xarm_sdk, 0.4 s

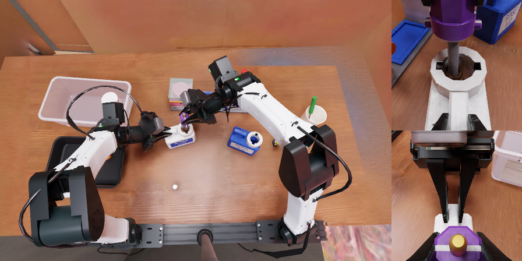R 347 72 175, -21 84 -49, 97 25 0, 26. L 326 133 110, 23 -85 -47, -97 -26 0, 14. Camera 68 36 801, 35 0 -94, -3 -100 -1
right.set_servo_cartesian([347.1, 72.2, 174.9, 179.5, -60.4, 104.9])
right.set_gripper_position(240)
left.set_servo_cartesian([325.9, 133.2, 110.3, -180.0, -61.9, -75.1])
left.set_gripper_position(126)

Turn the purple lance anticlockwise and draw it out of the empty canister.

right.set_servo_cartesian([342.4, 74.5, 191.5, 179.1, -61.2, 106.2])
right.set_gripper_position(0)
left.set_servo_cartesian([325.8, 133.2, 110.3, -180.1, -61.9, -75.0])
left.set_gripper_position(0)
